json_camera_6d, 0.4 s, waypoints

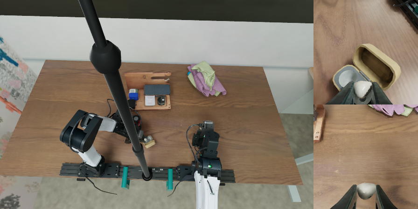R 224 132 909, 7 -45 89, 100 9 -3, 18. L -71 191 987, 84 44 33, -25 84 -47, 18. Camera 1001, 1 -49 -87
{"right": {"position": [0.224, 0.132, 0.909], "rotation": [0.066, -0.889, -0.453, 0.996, 0.088, -0.029], "gripper": 0.018}, "left": {"position": [-0.071, 0.191, 0.987], "rotation": [0.488, -0.311, -0.816, -0.254, 0.843, -0.473], "gripper": 0.018}}

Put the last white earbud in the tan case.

{"right": {"position": [0.224, 0.132, 0.909], "rotation": [0.066, -0.889, -0.453, 0.996, 0.088, -0.028], "gripper": 0.014}, "left": {"position": [-0.074, 0.195, 0.990], "rotation": [0.504, -0.301, -0.809, -0.255, 0.843, -0.473], "gripper": 0.015}}
